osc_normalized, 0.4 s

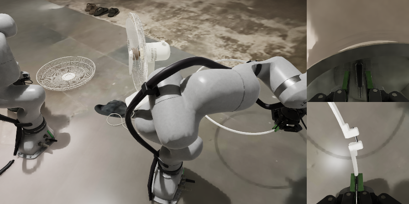R 159 -805 352, 15 4 -99, -71 -69 -14, 5. L 207 715 32, -21 -9 -97, 40 -92 0, 25. Camera -518 -479 1008, 70 22 -68, 31 -95 0

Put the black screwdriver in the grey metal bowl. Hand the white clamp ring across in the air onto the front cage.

[0.186, 0.270, 0.669, 0.015, -0.094, 0.066, 1.00, 0.067, -0.106, 0.641, 0.013, -0.043, -0.034, 0.42]
